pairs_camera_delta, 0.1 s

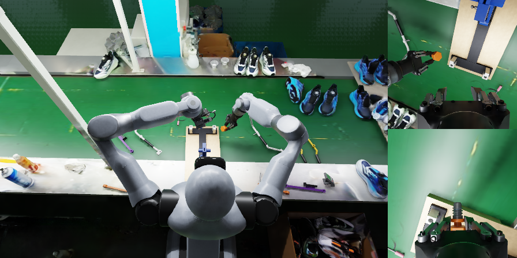R 213 -2 1443, -27 52 81, 35 84 -42, 26. L 49 -61 1203, 21 12 97, -92 36 15, 48. Camera 1330, -1 -54 -84

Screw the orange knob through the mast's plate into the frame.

R: position x=-32 y=-11 z=-35 rotation rx=+0.1 ry=-8.4 rz=+3.0 grip=-26 | L: position x=+0 y=+0 z=+0 grip=-1
